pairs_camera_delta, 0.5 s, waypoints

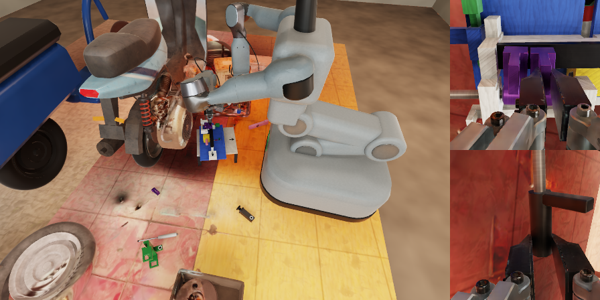R -126 -258 1469, -76 44 48, -64 -45 -62, 15. L -89 -158 1359, 0 66 75, 10 75 -66, 7. Camera 1126, 0 -65 -76

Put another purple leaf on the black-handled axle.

R: position x=+0 y=+0 z=+0 grip=-15 | L: position x=+2 y=-2 z=+1 rotation rx=+0.1 ry=+0.1 rz=+0.0 grip=-7
